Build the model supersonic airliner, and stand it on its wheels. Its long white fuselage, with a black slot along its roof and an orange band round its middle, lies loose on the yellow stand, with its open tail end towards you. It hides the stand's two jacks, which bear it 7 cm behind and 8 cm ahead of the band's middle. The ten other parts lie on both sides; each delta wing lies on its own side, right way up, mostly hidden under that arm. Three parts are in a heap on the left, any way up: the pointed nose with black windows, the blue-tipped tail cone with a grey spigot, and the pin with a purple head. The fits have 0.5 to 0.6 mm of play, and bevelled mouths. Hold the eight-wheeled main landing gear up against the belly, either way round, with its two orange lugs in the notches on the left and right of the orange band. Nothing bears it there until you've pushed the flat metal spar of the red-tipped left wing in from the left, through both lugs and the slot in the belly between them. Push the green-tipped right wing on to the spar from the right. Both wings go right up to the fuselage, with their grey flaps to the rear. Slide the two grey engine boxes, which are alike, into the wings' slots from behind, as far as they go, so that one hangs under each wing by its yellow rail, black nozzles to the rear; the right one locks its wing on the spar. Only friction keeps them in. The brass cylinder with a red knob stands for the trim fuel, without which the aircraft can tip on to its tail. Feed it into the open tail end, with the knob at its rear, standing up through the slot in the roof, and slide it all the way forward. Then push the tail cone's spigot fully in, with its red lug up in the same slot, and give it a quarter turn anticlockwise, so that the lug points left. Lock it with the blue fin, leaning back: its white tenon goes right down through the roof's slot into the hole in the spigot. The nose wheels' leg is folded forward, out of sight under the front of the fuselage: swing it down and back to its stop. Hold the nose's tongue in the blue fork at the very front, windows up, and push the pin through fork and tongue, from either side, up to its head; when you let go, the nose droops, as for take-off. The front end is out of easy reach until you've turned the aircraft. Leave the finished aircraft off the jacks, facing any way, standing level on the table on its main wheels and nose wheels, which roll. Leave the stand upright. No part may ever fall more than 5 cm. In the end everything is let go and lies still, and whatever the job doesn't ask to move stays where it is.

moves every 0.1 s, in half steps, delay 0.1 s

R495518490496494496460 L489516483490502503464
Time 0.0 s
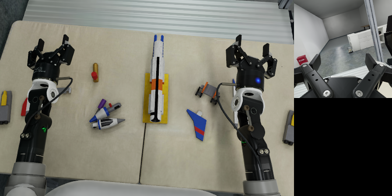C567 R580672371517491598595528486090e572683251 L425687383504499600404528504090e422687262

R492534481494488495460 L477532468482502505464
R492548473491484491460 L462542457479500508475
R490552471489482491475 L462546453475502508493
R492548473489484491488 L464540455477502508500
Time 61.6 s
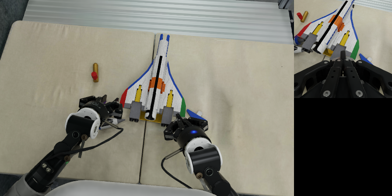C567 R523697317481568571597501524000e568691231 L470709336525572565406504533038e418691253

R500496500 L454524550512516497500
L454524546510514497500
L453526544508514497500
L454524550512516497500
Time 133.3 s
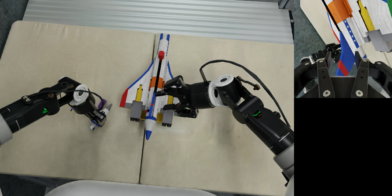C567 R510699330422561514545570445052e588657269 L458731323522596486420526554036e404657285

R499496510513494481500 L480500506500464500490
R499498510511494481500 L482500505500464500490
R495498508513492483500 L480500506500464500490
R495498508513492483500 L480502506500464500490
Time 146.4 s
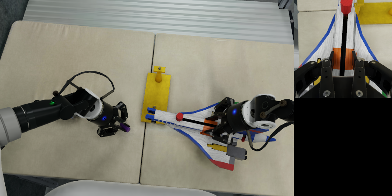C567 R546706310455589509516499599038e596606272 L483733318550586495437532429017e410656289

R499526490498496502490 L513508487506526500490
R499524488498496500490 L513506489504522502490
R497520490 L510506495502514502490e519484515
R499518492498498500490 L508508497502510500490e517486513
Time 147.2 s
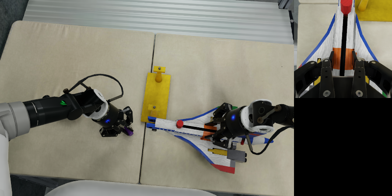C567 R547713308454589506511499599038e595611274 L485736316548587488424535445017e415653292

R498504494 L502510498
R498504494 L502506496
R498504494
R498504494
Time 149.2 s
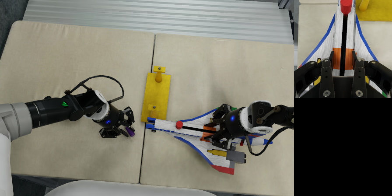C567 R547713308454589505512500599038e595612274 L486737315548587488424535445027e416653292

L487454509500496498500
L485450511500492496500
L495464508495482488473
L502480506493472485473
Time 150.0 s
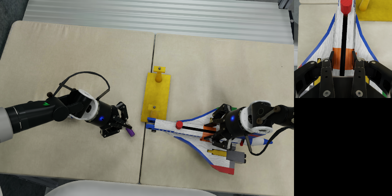C567 R547713308454589505512500599038e595612274 L487727317564577497448540425000e405654287

L510498497488470481500
L510498499490468481500
L508498499488468481500
L508498497488468481500
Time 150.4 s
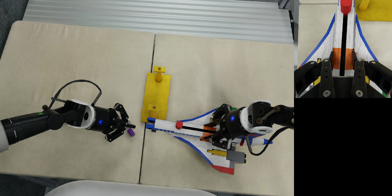C567 R547713308454589505512500599038e595612274 L490726317574567508473540413000e401659282

L508500499491468483500
L508500497489470483500
L510498497488470481500
L510498497488468481500
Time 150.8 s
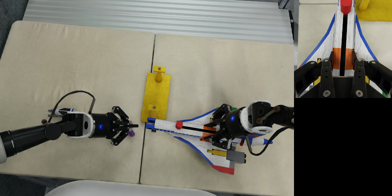C567 R547713308454589505512500599038e595612274 L492725318580557521500536407000e399665276

L510500497488468481500
L510500497490468481500
L512498495488470481500
L513498493488470481500
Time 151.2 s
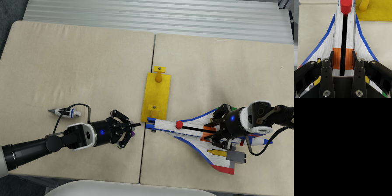C567 R547713308454589505512500599038e595612274 L494724318580547537527527408000e398671270

L514498497490470481500
L516500495488470479500
L516498497488470479500e519542456
L516496495488470479500e523542456
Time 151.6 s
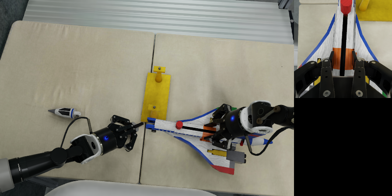C567 R547713308454589505512500599038e595612274 L497723318576539552550515415000e401677263

L518502497489472483500
L522504502491478485500
L529506512495486490500
L534512517498494496500
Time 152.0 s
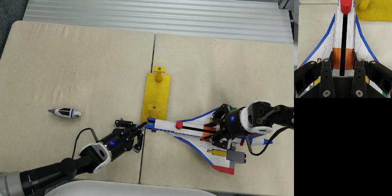C567 R547713308454589505512500599038e595612274 L501724319570535563566503425000e406684257

L533512511
L528512504
L524516498
L524518496
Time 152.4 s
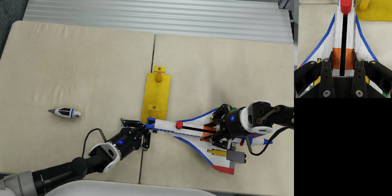C567 R547713308454589505512500599038e595612274 L506727321569534564568502426000e413687258

L526518494
L528518494
L528514494
L528510494
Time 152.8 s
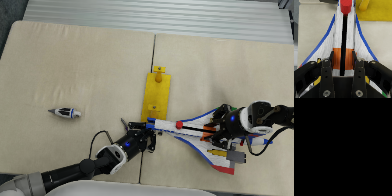C567 R547713308454589505512500599038e595612274 L511731320569534564568502426000e419689258

L528506494e527512490
L528504494e527510490
L523504492
L520500494
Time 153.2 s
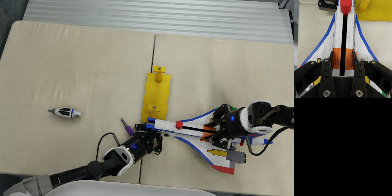C567 R547713308454589505512500599038e595612274 L516732319569534564568502426000e423691257

L516500495
L514500495
L510498497
L506498498
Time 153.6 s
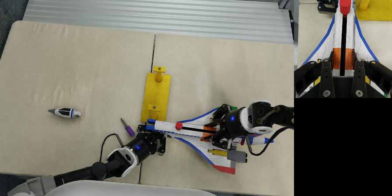C567 R547714308454589505512500599037e595612274 L519733318569534564568502427000e426691256

L492498501
L480494502
L459490495
L443486491
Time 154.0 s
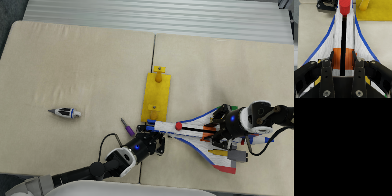C567 R547713308454589505512500599037e595612274 L517731318569533564567502426000e423691256

L441486485
L448486482
L459490483
L467492489e470496478
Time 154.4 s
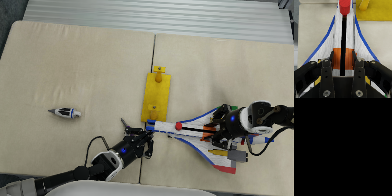C567 R547713308454589505512500599037e595612274 L507728314569534564567502426000e413689253

L477494494e482500481
L483496491
L483496491
L481496493
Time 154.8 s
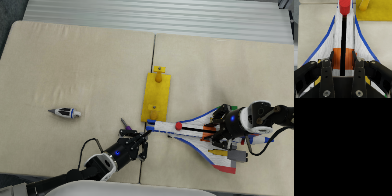C567 R547713308454589505512500599037e595612274 L503727312569534564567502426000e409688250

L484496495
L484496495
L484496495
L486496497
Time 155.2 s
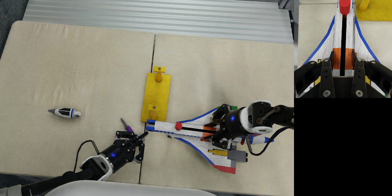C567 R547713308454589505512500599037e595612274 L501726311569534564567502426000e406688249

L492498501
L496500502
L496500502
hold
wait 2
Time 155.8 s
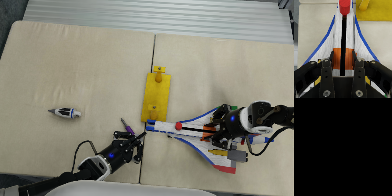C567 R547713308454589505512500599037e595612274 L499725310569534564567502426000e405687249

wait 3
R511502489498504502490 L482500505498504506540
R522506478498506504490 L465500509499510514540
R539510467498512506490 L453498518501512518537
R547514460496516506490 L453500518501510518518
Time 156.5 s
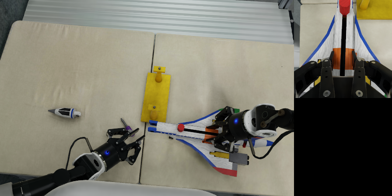C567 R549714305452588507514500599037e598612272 L495726311570539560564505423034e401684251

R545516464496512504490 L455500516501510518507
R538516473498508504490 L455500514499512518500
R529518486e522520476 L455498518500512520500
R525520492e515522485 L453498518502510520500
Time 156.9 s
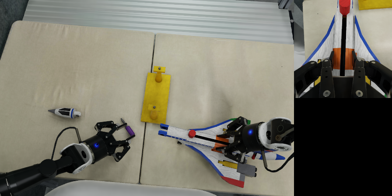C567 R557716300449586509521502598037e604614265 L485726314569549554556513418046e394678254

R514516495 L455498516501510518500
R506514496 L455500516499512518500
R502512498 L455500518499512518500
R502510498 L453500518501510518500e482478505
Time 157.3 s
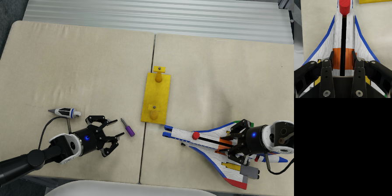C567 R560719299450586509522503597037e606617264 L476726317566558548546519413046e389671258

R500504498 L453500516501510518500e484480503
R502504498 L453502516499510518500
R504504498498500498515 L453500518499510518500
R504504498498500498515 L453498520499510518500
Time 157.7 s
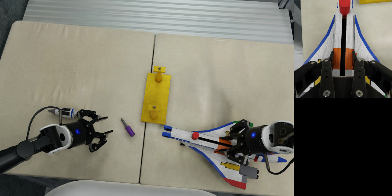C567 R559720299449585509522503598038e605617264 L467727319562567542536524410046e385666259

R504504498500500498513 L453500518500512520500
R504504496 L453500518501512518500
R509486493 L453498518501510518500
R514470495 L453500518499510518500
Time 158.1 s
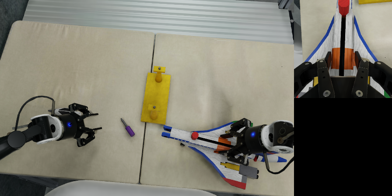C567 R559719299449586509522502598051e606616264 L458727322556575537525527407046e383661262

R514448499 L455498518501510518500
R512434499500502500500 L455498518502510520500
R489434507498508498476 L457500515499510518500
R467440511496514498476 L459500517499510516500
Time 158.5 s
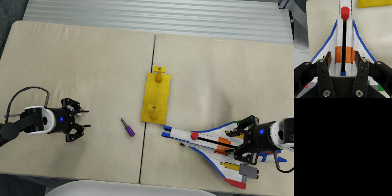C567 R561709299450586509524504597047e608610259 L449727325548582532513529405046e382657264

R469458509498508498485e503482490 L471500512501506512500
R461470511498510498500e496490502 L475498512501506510500
R443476511496516498500 L471500508499508512500
R439478511496514498500 L469498513501506512500
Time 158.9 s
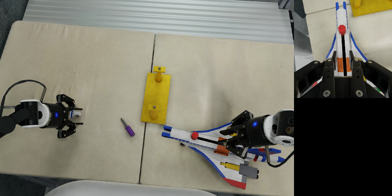C567 R553701301452587511534506594028e608606259 L442727327542586529505530405046e381655266

R437486511494514498500 L471500512501506512500
R433492513494516496500 L469500511501508512500
R431496512494516496500 L471500510501508512500
R433504509494516498500 L473500510499506510500
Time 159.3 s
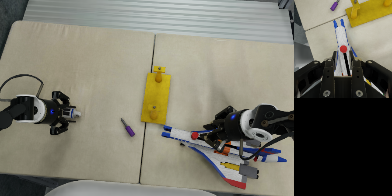C567 R540698304455588514546509588028e601604266 L436728328536589527497530405046e381653267

R431512510494516498500 L477500510499506510500
R432514507492514497500 L481498510501506508500
R432520505492514497500e457530544 L485498509500504506500
R433524509494516496500e455538542 L483500507501504508500
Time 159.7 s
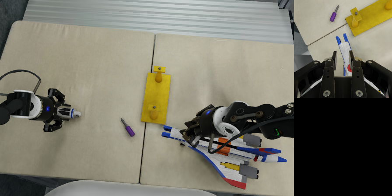C567 R526699307459590516557512581028e592606275 L431728330531592525491529405046e382651268

R432528507492516499500 L483500507501506508500
R458518503496508498500 L492500505
R460522503496508498500
R448530508494514498500
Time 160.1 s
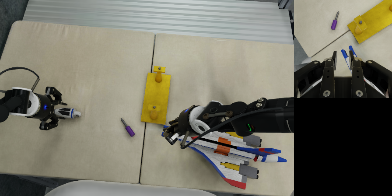C567 R515703309462591516565514574028e583612283 L428727331528593524488529405046e382650269

R436536507494514498500
R438542507494514498500
R440546507494514498500 Le501488508
R444544504494514498500 Le499486508
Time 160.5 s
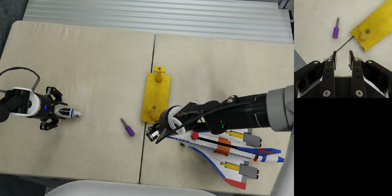C567 R504711312465592517574516566028e573619288 L429728331528593524487528405046e382650269

R450546504494512498500 L496496502
R458546503496510498500
R466542501496508498500e468550503
R472532500496506500500e476542500
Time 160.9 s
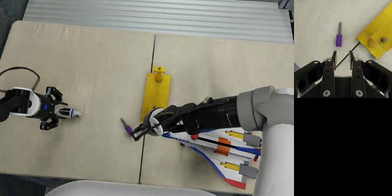C567 R495719314468593517579517559028e563628291 L428728331528593524487529405046e382649270

R482522499
R486518499498504500500
R488518499
R490518499498502498500
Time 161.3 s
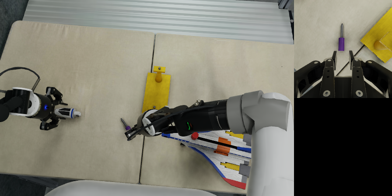C567 R491724315468593517581518556028e559634291 L428728331528593524487529405046e382649270

R492516501
R492516499500502500500 Le501488508
R492516499 Le501488508
R492516499498502498500 L498498504
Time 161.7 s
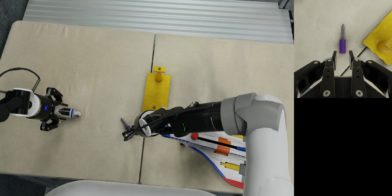C567 R489727315468593517582518555028e557636291 L429728331528593524488528405046e382648271

R494510498
R498506496
R502504498
hold
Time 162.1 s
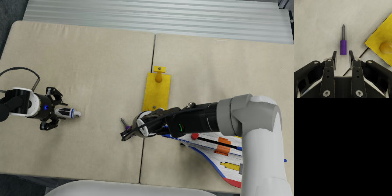C567 R488728315469594517582518554028e555637291 L428728331528593524487529405046e382647271

hold
hold
hold
Re515526491
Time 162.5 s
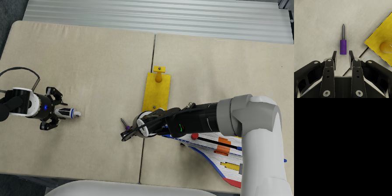C567 R488728315469594517582518554028e556638291 L428728331528593524487529405046e382647271

Re529550482
Re532562475
Re528566470
Re525572464
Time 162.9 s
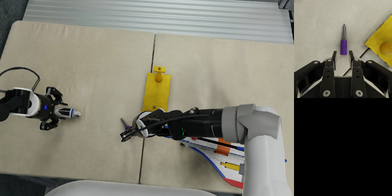C567 R487728315469594517581517556028e559646288 L428728331528593524487529405046e382647271

R506500500498506500500e523578458
R510502501498508500500e518582452
R512502505498506498500e514584447
R515500509500506498500e505588441
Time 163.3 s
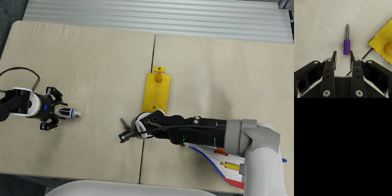C567 R486728314468593516581519555028e562656282 L428728331528593524487529405046e382647271

R515500509e499596432
R514504505500506498500e490600425
R519506507500508496500e482600421
R527508506500508494500e482582431
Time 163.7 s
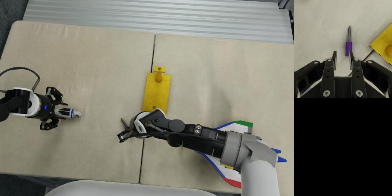C567 R484727314466593516580520557028e561666277 L428728331528593524487529405046e382647271

R533510507499510492500
R537514507497512492500
R537510513499512492500e498530470
R537508513501510492500e498530470
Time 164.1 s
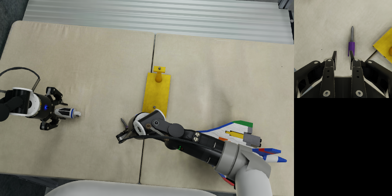C567 R484727313465592515579521557028e559672272 L428728331528593524487529405046e382647271

R537510509499510492500
R539508513499512490500
R539508515499512490500
R529506514501508492500
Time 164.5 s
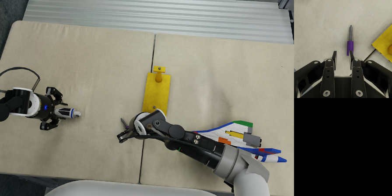C567 R485728313466593515581521555028e559674270 L428728331528593524487529405046e382647271

R521504512504504494500
R513502509
R508500505
R504500504
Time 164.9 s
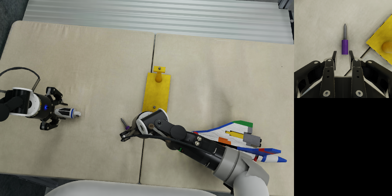C567 R487728314469594516582518554028e559675269 L428728331528593524487529405046e382647271

hold
hold
hold
hold
